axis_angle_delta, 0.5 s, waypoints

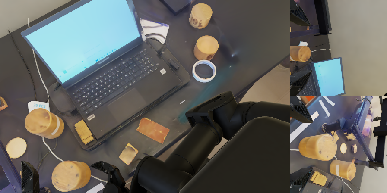R 249 231 122, 68 48 -56, 58 -81 0, 108. L 374 320 280, 92 -29 -25, -29 -96 2, 108. Camera 171 65 778, 26 -19 -94, -59 -81 0

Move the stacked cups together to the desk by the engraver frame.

done
